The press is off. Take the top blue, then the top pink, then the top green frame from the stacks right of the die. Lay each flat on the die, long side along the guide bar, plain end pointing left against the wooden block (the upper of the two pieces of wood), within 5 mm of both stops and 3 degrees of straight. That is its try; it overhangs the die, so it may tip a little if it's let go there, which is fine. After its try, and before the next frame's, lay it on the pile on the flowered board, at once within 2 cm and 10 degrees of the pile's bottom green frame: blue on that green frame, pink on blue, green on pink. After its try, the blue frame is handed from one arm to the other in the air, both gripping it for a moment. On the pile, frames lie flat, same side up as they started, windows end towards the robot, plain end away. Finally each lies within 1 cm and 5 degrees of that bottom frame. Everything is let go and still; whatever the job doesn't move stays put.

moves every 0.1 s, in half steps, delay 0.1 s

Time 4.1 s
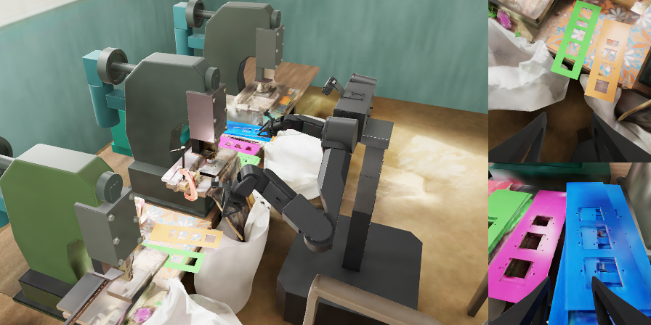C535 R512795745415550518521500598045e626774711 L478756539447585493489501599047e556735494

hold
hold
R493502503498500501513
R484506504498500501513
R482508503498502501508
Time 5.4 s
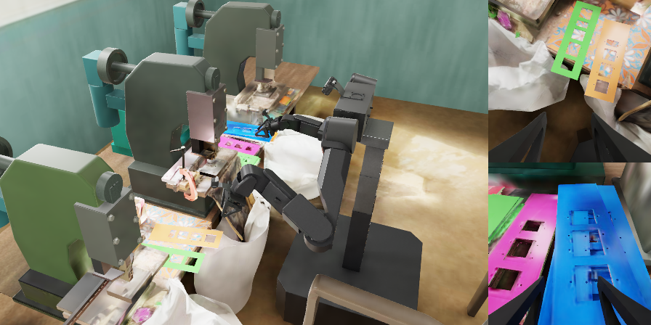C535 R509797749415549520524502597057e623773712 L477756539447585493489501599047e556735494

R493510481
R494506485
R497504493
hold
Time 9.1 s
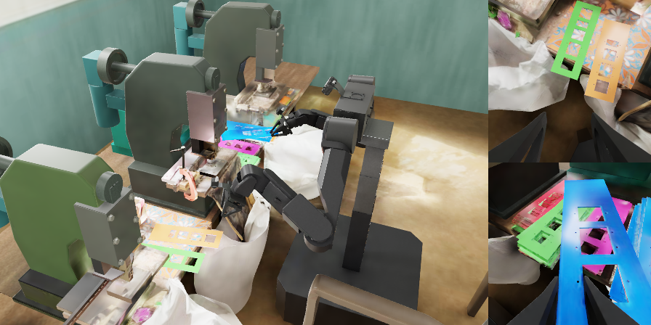C535 R527781718415550484483503599027e644768714 L477756539447585493489501599047e556735494

R541446446503480503490
R527458464504486505490
R525458465506486504490
R535456457503484503490
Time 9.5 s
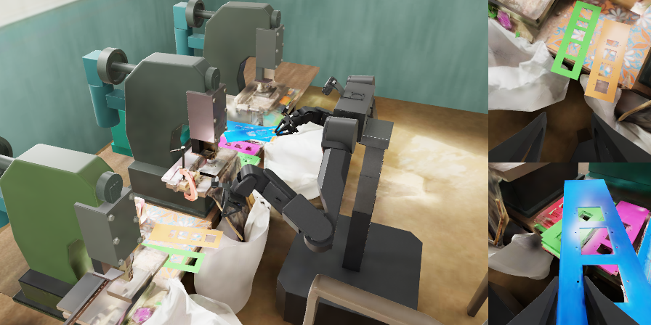C535 R532776711417550476474503596027e648766715 L477756539447585493489501599047e556735494

R542446443504480505490
R529460463504486505490
R528460461504486505490
R534454455501484504490
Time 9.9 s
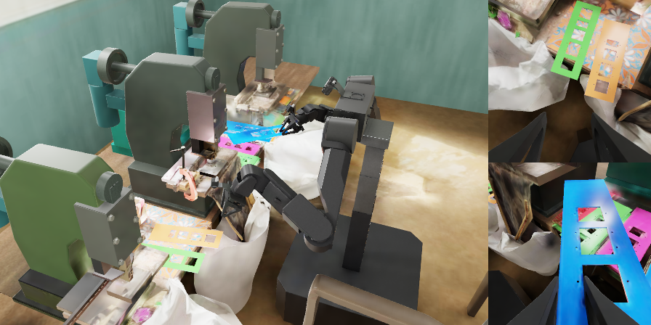C535 R538770702420550468464503593027e652763716 L477756539447585493489501599047e556735494

R544448440503480503490
R528460461505486502490
R527462460504486505490
R535458450501482504490
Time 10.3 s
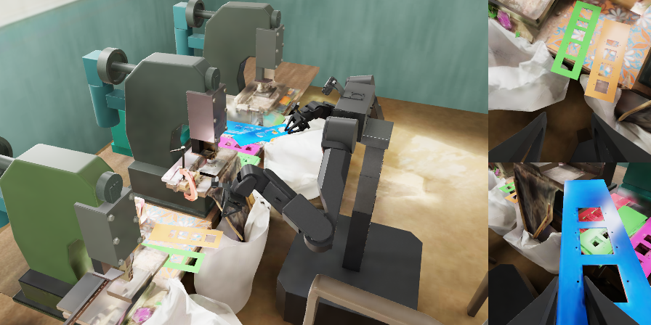C535 R544764694423550460455503589027e655760718 L477756539447585493489501599047e556735494

R545450438503478503490
R531462458503484503490
R501472452503480503490
R480480441503472501490
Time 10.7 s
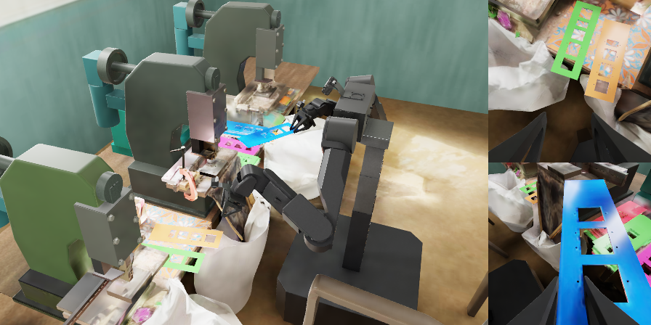C535 R550757686427550452446502584027e658756720 L477756539447585493489501599047e556735494

R476472443500472506490
R462484461502476506490
R450502464502476499490
R431502466498478501490
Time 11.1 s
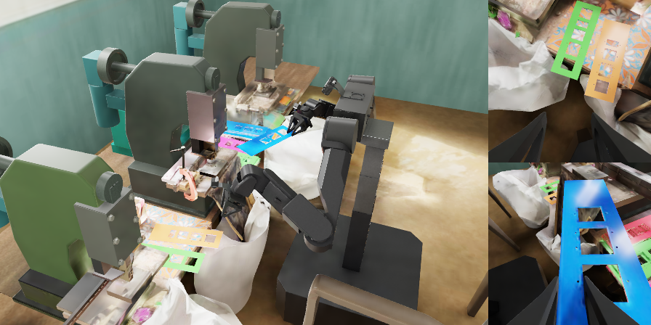C535 R544756676438551440431501572027e644758726 L477756539447585493489501599047e556735494

R455500477496486501490
R457504472496484500490
R447506467500480500490
R426500462497478503490
